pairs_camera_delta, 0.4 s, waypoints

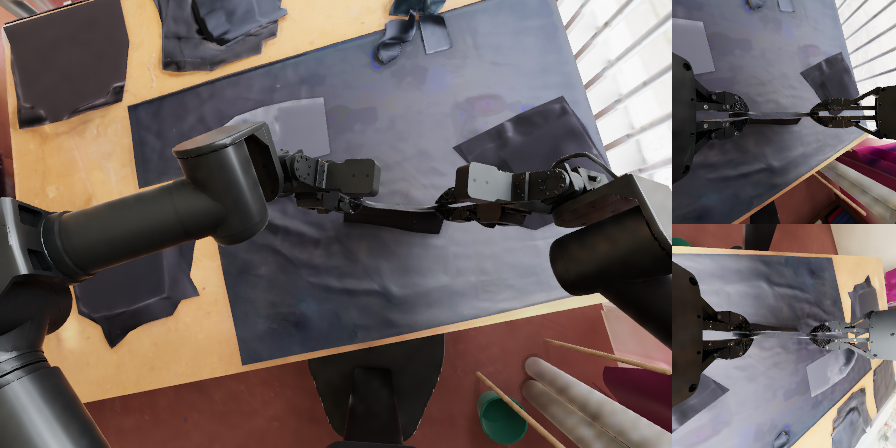R 210 -33 659, -40 4 91, 10 -99 9, 9. L 37 -48 681, 50 12 86, -11 99 -8, 9. Camera 815, -11 -11 -99

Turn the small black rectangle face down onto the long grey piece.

R: position x=+1 y=-8 z=+7 rotation rx=+0.8 ry=-0.1 rz=-0.1 grip=-9 | L: position x=+2 y=-9 z=+7 rotation rx=+0.7 ry=-0.2 rz=-0.6 grip=-9
